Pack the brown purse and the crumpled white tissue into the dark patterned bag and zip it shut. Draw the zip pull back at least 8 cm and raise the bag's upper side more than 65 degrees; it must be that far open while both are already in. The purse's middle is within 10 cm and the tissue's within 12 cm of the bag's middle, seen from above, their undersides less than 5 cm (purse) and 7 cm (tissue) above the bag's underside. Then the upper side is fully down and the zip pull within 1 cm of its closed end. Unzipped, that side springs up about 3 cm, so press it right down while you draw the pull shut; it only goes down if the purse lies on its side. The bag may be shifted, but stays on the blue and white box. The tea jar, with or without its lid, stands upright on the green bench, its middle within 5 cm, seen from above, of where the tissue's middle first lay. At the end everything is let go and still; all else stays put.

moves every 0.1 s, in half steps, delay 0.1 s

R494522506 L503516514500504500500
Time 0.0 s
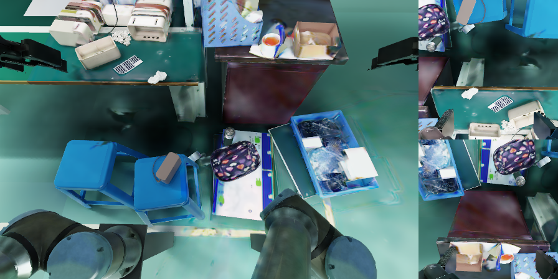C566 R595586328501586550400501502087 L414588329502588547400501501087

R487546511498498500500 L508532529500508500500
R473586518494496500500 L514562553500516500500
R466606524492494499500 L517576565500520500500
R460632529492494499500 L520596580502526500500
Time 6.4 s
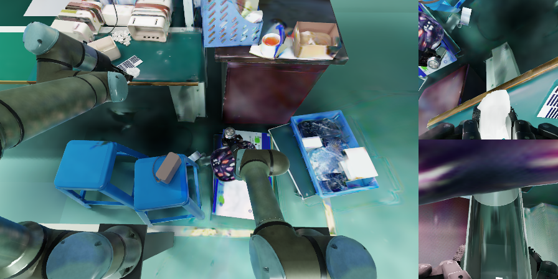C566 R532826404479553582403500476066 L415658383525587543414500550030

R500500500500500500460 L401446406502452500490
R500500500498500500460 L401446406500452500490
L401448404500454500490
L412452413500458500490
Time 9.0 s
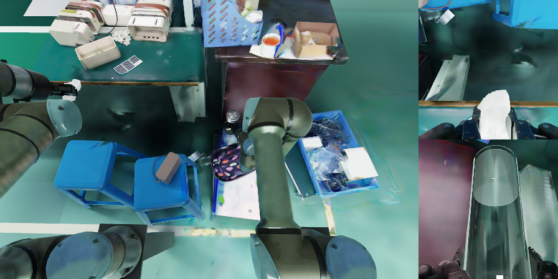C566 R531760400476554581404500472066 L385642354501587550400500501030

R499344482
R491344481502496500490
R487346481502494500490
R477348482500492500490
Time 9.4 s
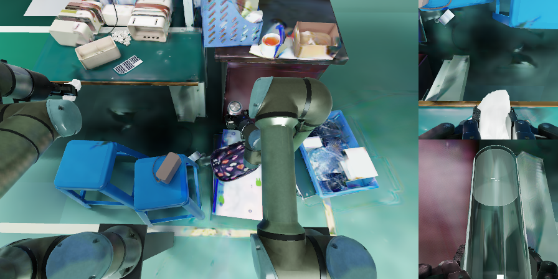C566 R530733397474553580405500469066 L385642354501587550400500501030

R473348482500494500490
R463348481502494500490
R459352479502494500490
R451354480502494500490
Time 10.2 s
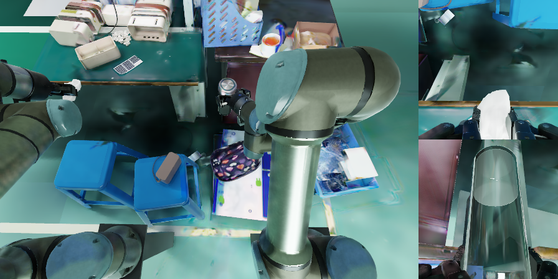C566 R514682389467554578408500461066 L385642354501587550400500501030

R431362481502494500490
R425366486502494500490
R416370494502492500490
R399386511502490500490
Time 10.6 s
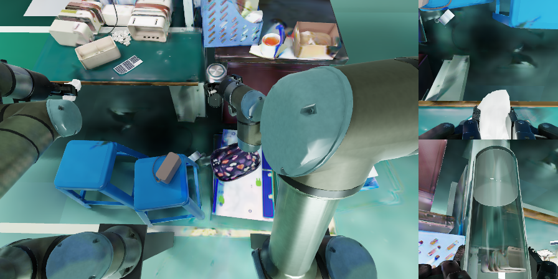C566 R501659386463554576410500457066 L385642354501587550400500501030

R388400524502490500490
R374430545502490500490
R372448555502490500490
R369478568500490500490
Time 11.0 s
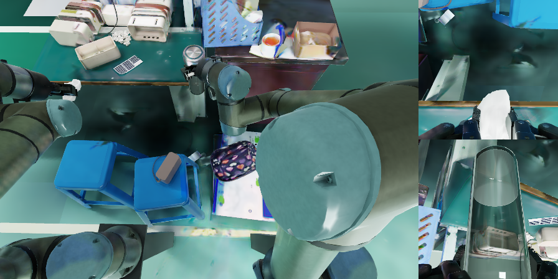C566 R479644393459553574413500451066 L385642354501587550400500501030

R370494573500492502490
R370506577500492502490
R372508577502492500490
R372508577500492500490
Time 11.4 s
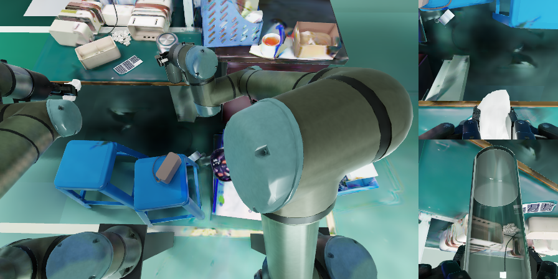C566 R456645406454553571416500446066 L385642354501587550400500501030

R374508577500492500490
R406528557500494500490
R435546539
R473558516
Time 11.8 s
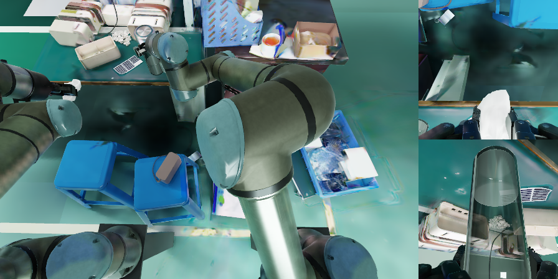C566 R438650417452554569418500443066 L385642354501587550400500501030

R487550509
R500538502
R500530502
R500512500
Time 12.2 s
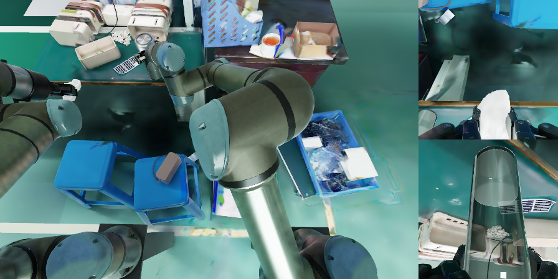C566 R436657418452554569418500443066 L385642354501587550400500501030

R500506500
hold
hold
R502502500500498500521
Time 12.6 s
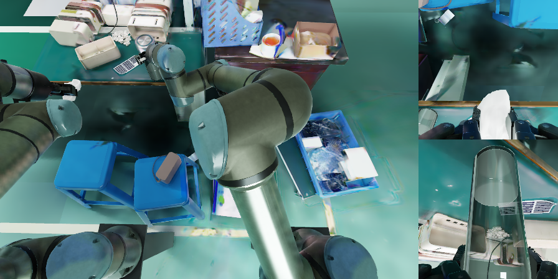C566 R436658418452553570418500443066 L385642354501587550400500501030

R502500498500498500521
R513492481500498500521
R527484464500500500517
R549464437
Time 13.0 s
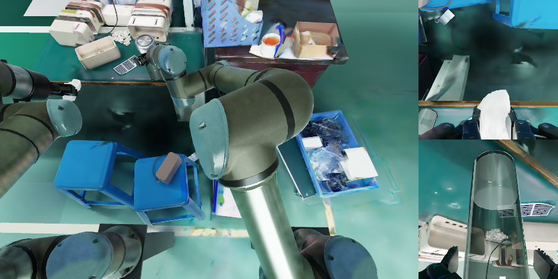C566 R438658415451554569419500442087 L385642354501587550400500501030

R562456424
R584460416500496498500
R596468419498492494500
R618486427497486490500
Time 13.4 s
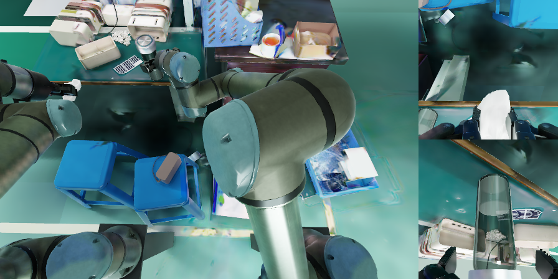C566 R451652400451555567420501440087 L385642354501587550400500501030

R629494431497482486500
R639504438495478484500
R639504438495478484500
R639510442495478484500
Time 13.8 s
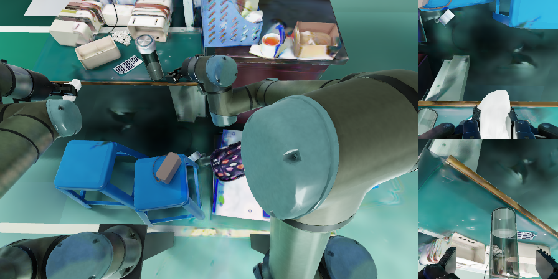C566 R475653388448562559428506430087 L385642354501587550400500501030

R639518442495478484500
R636532450495476482500
R634544454495474482500
R629564467495474482500
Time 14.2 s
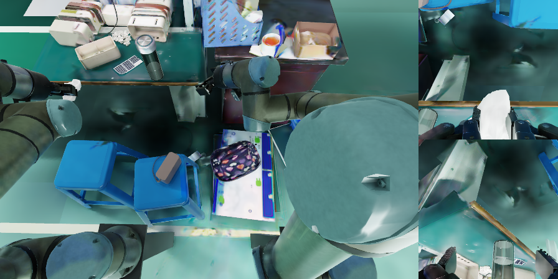C566 R500659378447570548441511420087 L385642354501587550400500501030

R626578473493474481500
R613596488494474479500
R605610494494474479500
R590620507494474479500
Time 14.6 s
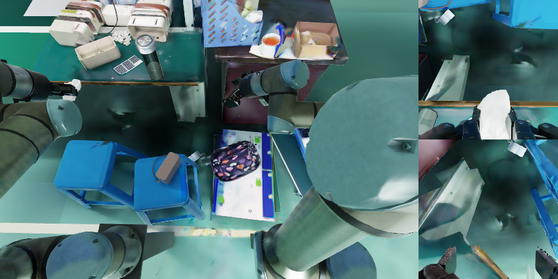C566 R521676375449578537456513411087 L385642354501587550400500501030

R585624512493476481500
R579628518493476481500
R579630518493476481500
R577630520493476481500
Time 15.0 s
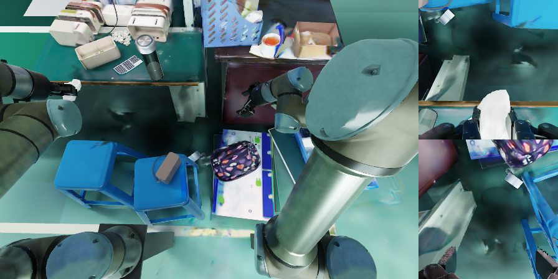C566 R536699377454585525472514405087 L385642354501587550400500501030

R579630520495476482500
R579630518495476482500
R579630518493474481500
R577630518493476481500
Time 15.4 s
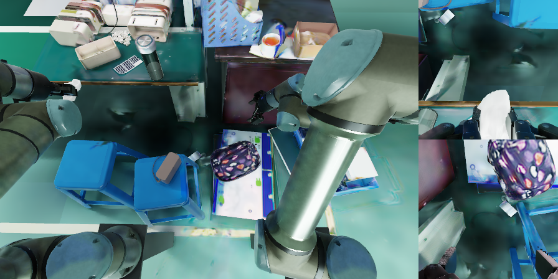C566 R550723380461591516489512401087 L385642354501587550400500501030

R577630520493476481500
R577630518493476481500
R579630520493476481500
R579632518493476481500
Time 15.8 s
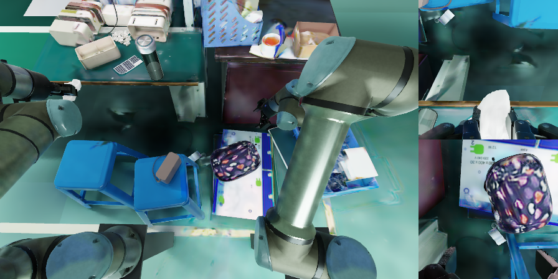C566 R563746383470595506506508400087 L385642354501587550400500501030

R579632518495476482500
R573634517495478484500
R565636517495480486500
R553640516495484488460
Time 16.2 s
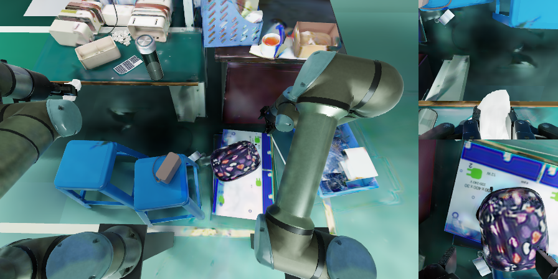C566 R576771386480598499520504402087 L385642354501587550400500501030

R547644516497486488460
R533646512499490492460
R525648512498492494464
R513650509498496498480
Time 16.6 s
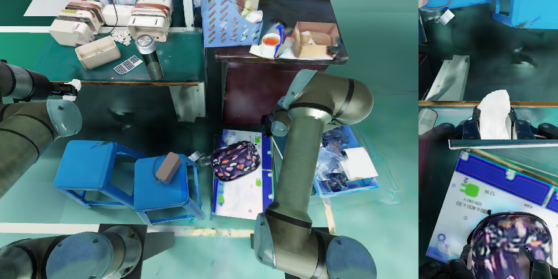C566 R583797389486599496528500404046 L385642354501587550400500501030

R507650509500498498489
R501636508
R501622508
R502588506
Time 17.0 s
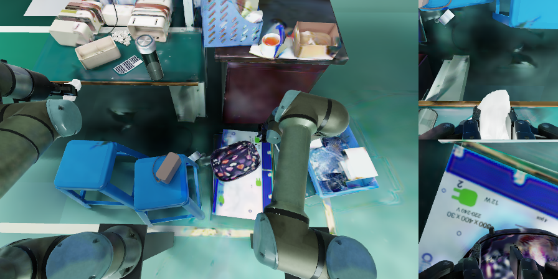C566 R584822390487599496528500404035 L385642354501587550400500501030

R500566502
R500528502
R500512502
hold
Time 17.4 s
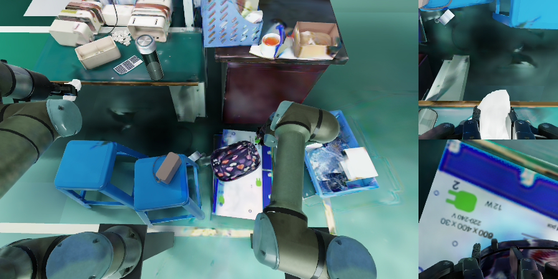C566 R584831390487599496529500404035 L385642354501587550400500501030

hold
R504518502
R506536500
R506556498
R506558496
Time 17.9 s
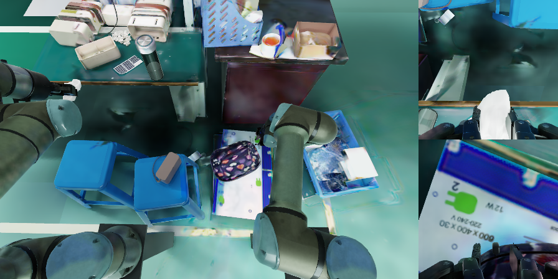C566 R584836390487599496529500404035 L385642354501587550400500501030

R504550498
R502538500
R502522500500500500464
R502514498500500500464
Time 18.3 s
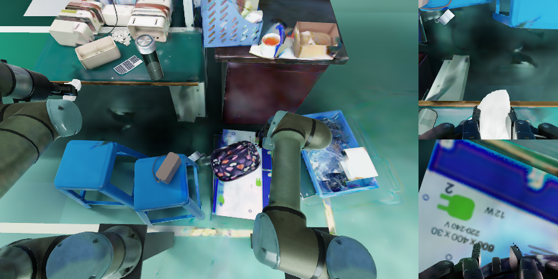C566 R584843391487599496529500404035 L385642354501587550400500501030

R500504498498500500464
R502502498498500500480
R508500479500502500490
R513500457500502500490
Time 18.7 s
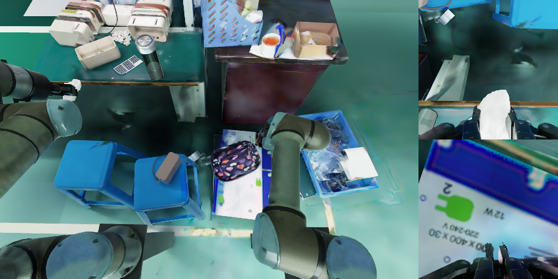C566 R585844390487599496529500404009 L385642354501587550400500501030

R521500433500500500490
R521498429
R524498424
R524496426
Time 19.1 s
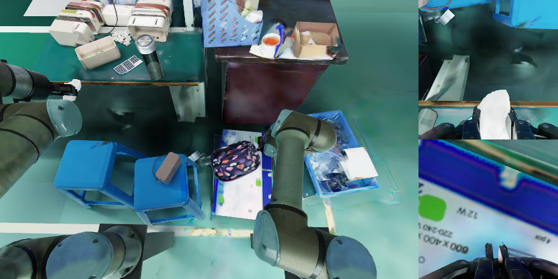C566 R588844377487599496529499404009 L385642354501587550400500501030

R521496437
R518496451
R512498477
R507498492
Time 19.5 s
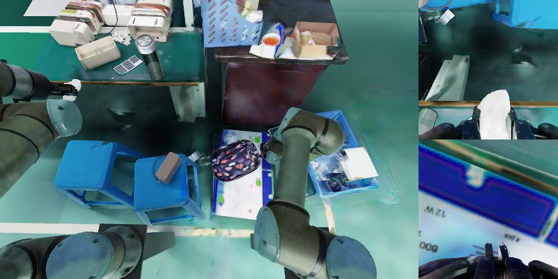C566 R591844367487599495529499404009 L385642354501587550400500501030

R504498504
R504498504
R504498504
R502498502
R502498502
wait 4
R502498500500500500514
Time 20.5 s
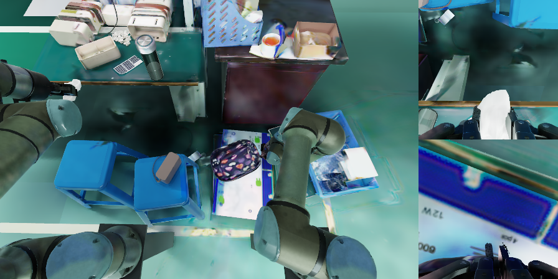C566 R591844367487599496529500404009 L385642354501587550400500501030

R502496500500500502514
R510480503501502510514
R516466505503506520507
R513460515505510536500
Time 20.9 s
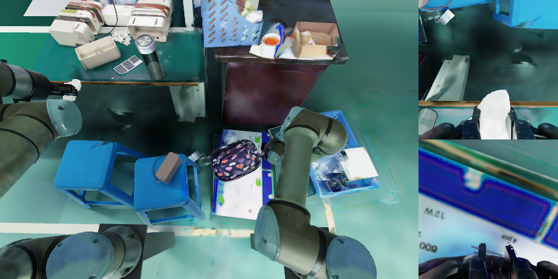C566 R593841368482598497527502404023 L385642354501587550400500501030

R504466524507510547500
R490478531506512553500
R485484535506512553500
R479490535506512555500
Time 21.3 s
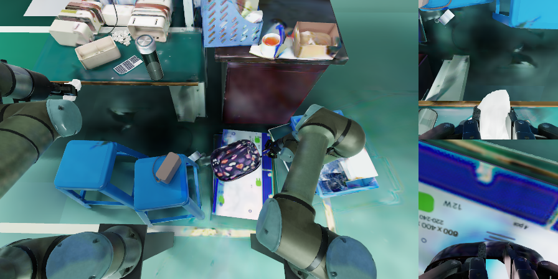C566 R593835373453588503518513402024 L385642354501587550400500501030

R478492528506512555500
R478492528506512553500
R478494526506512549500 L500500500500500500478
R483496519505508538500 L500500500500500500484
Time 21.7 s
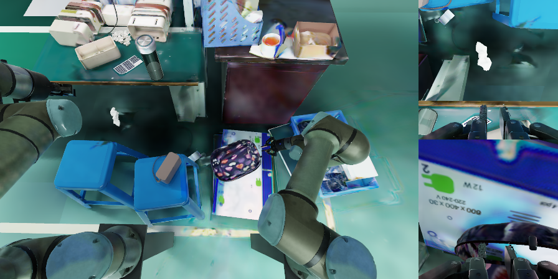C566 R589833380427568511505521402024 L385642354501587550400500501004

R487498513502506528500
R478514498501504514500
R465528489500502506500
R451540480
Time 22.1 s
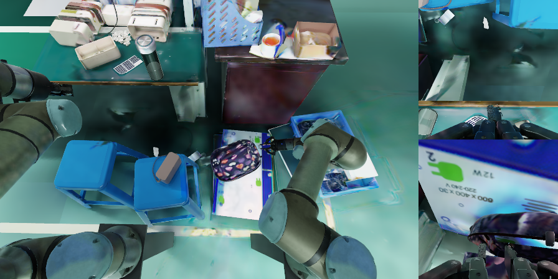C566 R587834381420559515499523403024 L385642354501587550400500501001

R447542482
R449518484498498500500
R451494484498496498500
R455452483494494496500
